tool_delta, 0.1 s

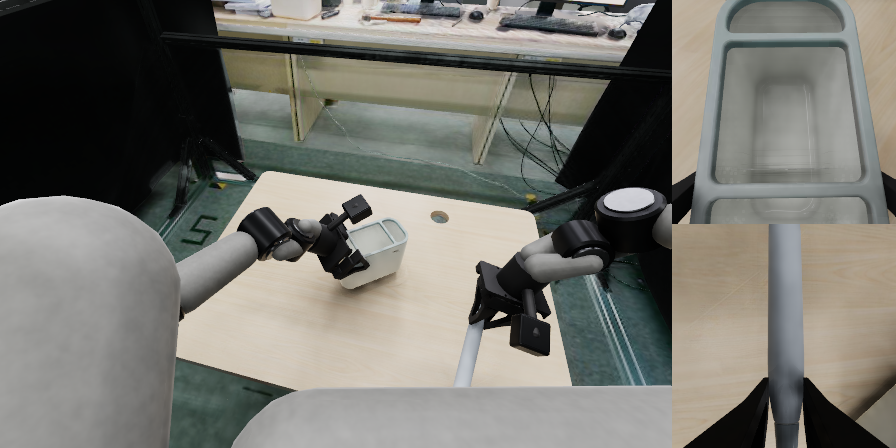R 233 506 266, -31 94 -11, -93 -28 24, 21. L 37 538 438, 65 70 29, 39 1 -92, 76. Base. Camera 642, -1 72 69, 100 1 0

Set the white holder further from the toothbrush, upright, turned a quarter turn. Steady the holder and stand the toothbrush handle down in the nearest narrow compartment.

R502510495499494495494 L483506490510499487493 B500500500
